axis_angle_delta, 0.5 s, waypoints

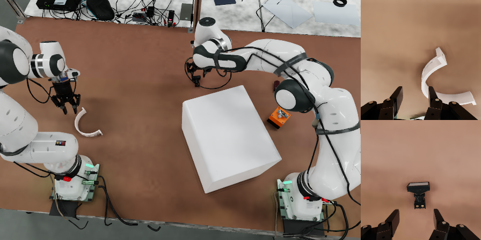R 548 -22 93, -1 4 -100, 16 -99 -4, 60. L 282 618 71, -50 -6 -86, 15 -99 -2, 46. Camera -229 21 1134, 43 3 -90, 8 -100 1

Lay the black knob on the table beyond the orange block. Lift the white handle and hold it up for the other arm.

right position: 0.2 -0.2 -1.3; rotation: -0.64 -0.17 0.75 2.6; gripper: 6.0
left position: -1.4 -1.0 0.6; rotation: -0.34 -0.18 0.92 3.9; gripper: 4.6
